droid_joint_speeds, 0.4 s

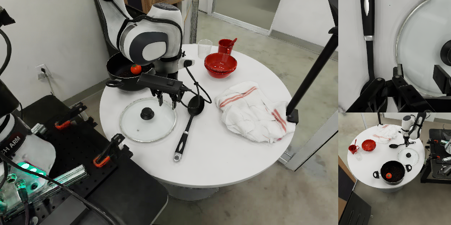R joints -7 34 -4 -138 3 168 -30, 441 -98 119, -3 0 -100, -28 96 1, 50. Camera 66 -430 648, 49 43 -76, 62 -78 -4

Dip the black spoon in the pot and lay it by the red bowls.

[-0.47, 0.26, 0.02, 0.09, -0.05, 0.18, -0.39, 0.44]
